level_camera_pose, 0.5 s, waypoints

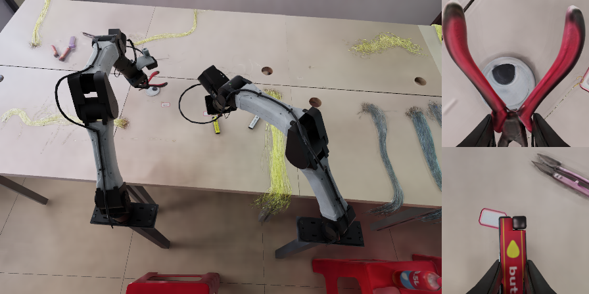R -1 750 580, -13 87 48, 98 2 22, 18. L -301 782 721, 31 93 20, 60 -2 -80, 29. Camera 846, 1 88 48, 100 -1 0
R500688395487587548598502522018 L425695430531593520560498420029

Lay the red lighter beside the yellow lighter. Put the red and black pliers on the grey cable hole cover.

R488702386491588547598499519004 L423704433534591523558499418016
